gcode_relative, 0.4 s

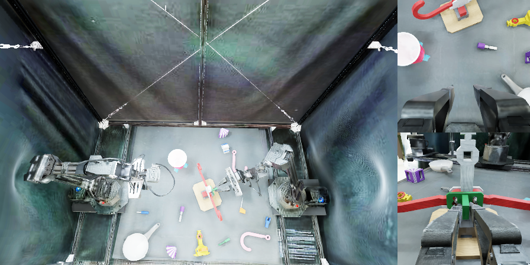R 22 -86 84, -38 92 -1, 92 38 0, 7. L -4 211 300, 0 -39 -92, -100 0 0, 23. Camera -219 16 1240, 44 -1 -90, 1 -100 1

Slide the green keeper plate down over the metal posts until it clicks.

T1 G91 G1 X-3.9 Y7.7 Z0.9 A0.6 B-0.3 C0.1 S0.0
